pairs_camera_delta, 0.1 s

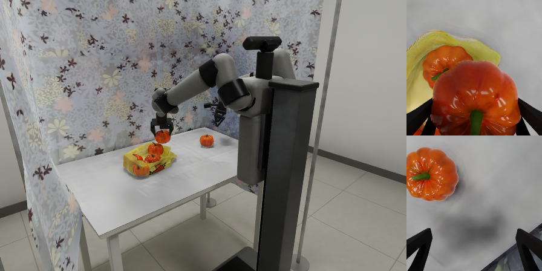R 89 -79 1648, -24 90 35, 9 -34 94, 89. L -221 0 1441, -4 83 56, 99 -4 13, 72. Camera 616, 0 -94 -34

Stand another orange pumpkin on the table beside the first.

R: position x=+0 y=+0 z=+0 grip=+1 | L: position x=+53 y=-9 z=+38 rotation rx=-0.1 ry=+2.0 rz=+0.3 grip=-10
